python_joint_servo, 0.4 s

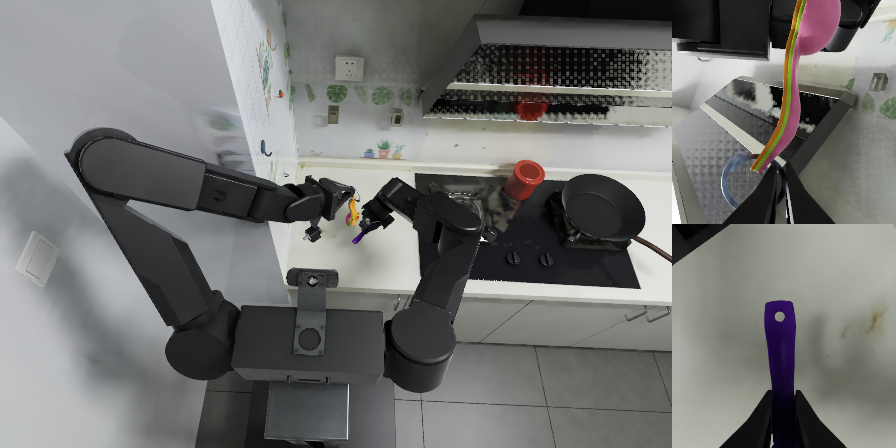R joints -69 24 91 -62 33 61 -45, 485 -129 105, -22 40 -89, 64 75 17, 15. L joints -33 -162 53 129 -14 -10 -20, 337 -60 531, 51 -77 -39, 70 63 -34, 6. Camera -185 -45 1271, 51 1 -86, 5 -100 1
right.servo_j([-1.209, 0.426, 1.587, -1.074, 0.571, 1.072, -0.785])
right.gripper.move(0.015)
left.servo_j([-0.584, -2.828, 0.928, 2.248, -0.241, -0.178, -0.349])
left.gripper.move(0.006)

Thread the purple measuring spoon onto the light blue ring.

right.servo_j([-1.202, 0.665, 1.284, -1.333, 0.302, 1.204, -0.478])
right.gripper.move(0.009)
left.gripper.move(0.000)
